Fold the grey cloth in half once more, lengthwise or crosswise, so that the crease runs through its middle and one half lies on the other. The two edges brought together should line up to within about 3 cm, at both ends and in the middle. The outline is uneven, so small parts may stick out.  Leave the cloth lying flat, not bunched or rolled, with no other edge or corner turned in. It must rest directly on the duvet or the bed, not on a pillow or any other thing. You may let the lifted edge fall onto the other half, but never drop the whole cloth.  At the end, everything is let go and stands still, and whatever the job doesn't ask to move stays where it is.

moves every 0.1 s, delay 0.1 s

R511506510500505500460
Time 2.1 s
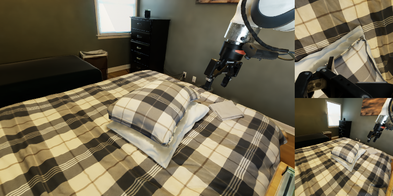C531 R565564376486599500411488457088e647479281

R521513519500510501460
R540524537500518502460
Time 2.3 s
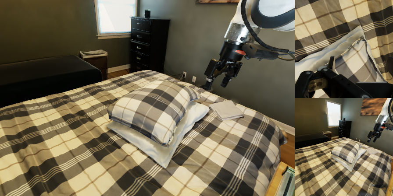C531 R566564377486599500410488458081e646479281

R555534550500524502464
R565540558500528502473
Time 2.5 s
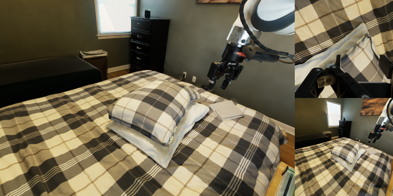C531 R572567382485599501407486466062e646478282

R568543561500530502482
R568543562500531501492
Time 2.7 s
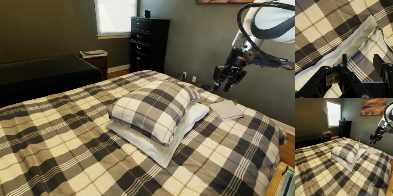C531 R581573390483599503403484479044e644478284

R567543562500531501500
R566542562500531501500
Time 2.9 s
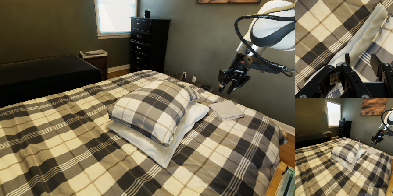C531 R592579399482598506402482495040e642477289

R566542562500531501500
R565541564499531501500
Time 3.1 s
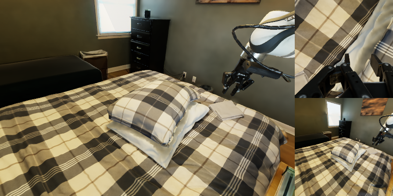C531 R602585408483598509402482510040e639476295

R563540566499531502500
R563541569499532503500
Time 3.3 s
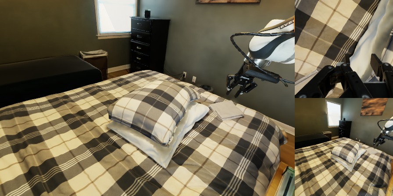C531 R612591416484598511405481525040e637476302

R563542570499532503500
R564543571499532503500
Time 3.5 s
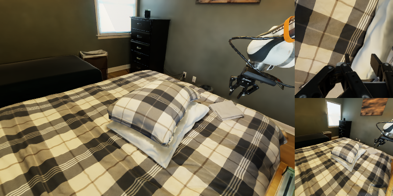C531 R622597424484598514410480539040e635477312

R565544572499531503500
R566544573499531503500
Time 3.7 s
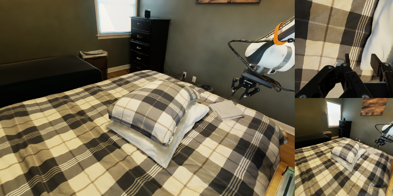C531 R632603433485597516418478553040e633479322

R567544573499531502500
R567545574499531502500
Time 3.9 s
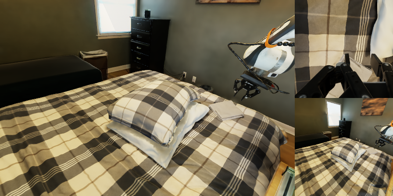C531 R641609442486597518427477565040e631483333

R567545574499531502500
R561542570500529502500
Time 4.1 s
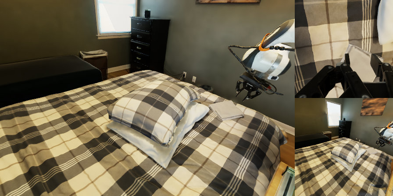C531 R652615451488597519439477576040e631489343

R556539564500527503500
R542531551500521503500
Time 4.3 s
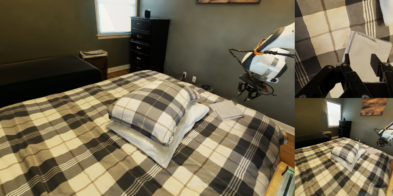C531 R661621459490597521450477584040e632495352

R530522540499515503500
R515512527499509503500
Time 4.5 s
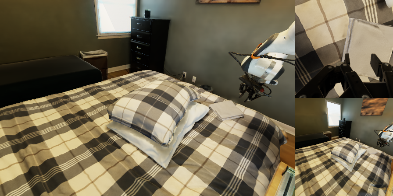C531 R668626466493597522459477588040e633502359

R506505518499505503500
R501500511500503503500
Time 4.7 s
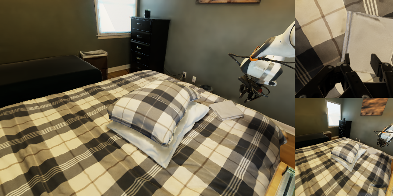C531 R671628469493597523463477590040e634505362

R499499506499502503500
R499499503499502503500
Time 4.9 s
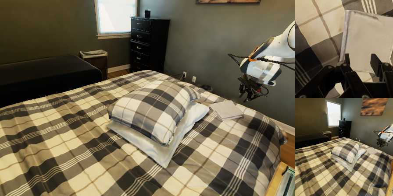C531 R671628471494597523463476590040e634506363

R500499502499502503500
R501500502
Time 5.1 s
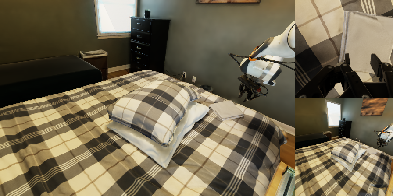C531 R671628471493597523464476590040e634506363

hold
hold
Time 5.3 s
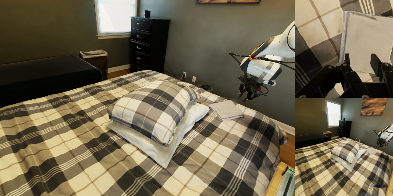C531 R671627471492597522465476591040e634507363

hold
hold
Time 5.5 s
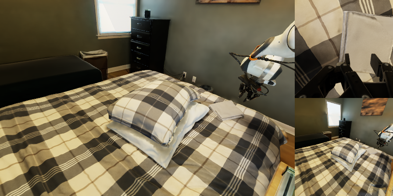C531 R671628472491597522466476591040e634507363

hold
hold
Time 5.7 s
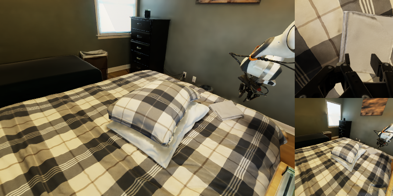C531 R671628472491597522466476591040e634507364

hold
R500506500
R501513501500501500500
R502528503500502500500
R504540506501503499500
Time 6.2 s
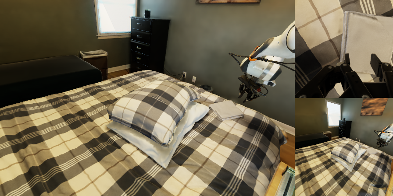C531 R671630471491597522466477591040e634508364

R506553510501504499500
R508563514502505498500
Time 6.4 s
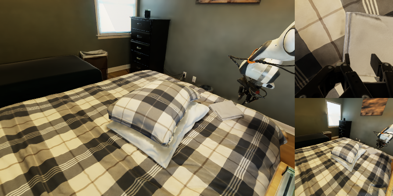C531 R671635471491597521468477592040e634511366

R508566516502505498500
R509567517503505498500
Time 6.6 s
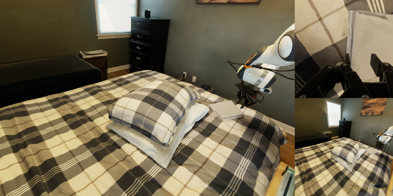C531 R672644472492598520470478593040e635516370

R507560516503505499500
R506553515503504499500
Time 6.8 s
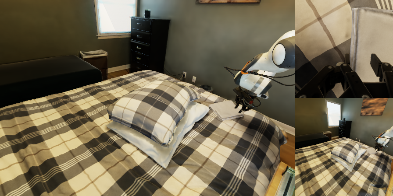C531 R673654472492598520472478594040e636523373

R505542513503503499500
R504534512503502499500
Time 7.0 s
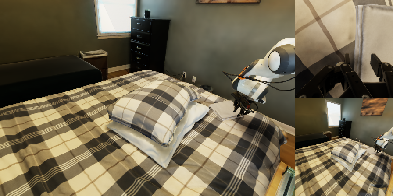C531 R673662473493598520474479594040e637529375

R502524511503501499500
R502517510504501499500
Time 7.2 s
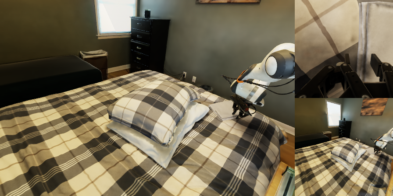C531 R674667474493598520475479594040e637534377

R501509509504500499500
R501504507503500499500
